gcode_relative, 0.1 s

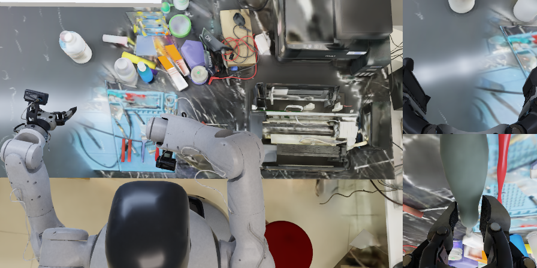R 362 17 65, 5 0 -100, 15 99 1, 29. L 447 404 173, 77 -13 -62, -16 -99 1, 121. Camera 193 -103 1484, 13 0 -99, 4 -100 0

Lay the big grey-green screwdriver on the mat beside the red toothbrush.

T1 G91 G1 X-0.5 Y0.8 Z-5.6 A-0.3 B-0.3 C2.1 S0.0
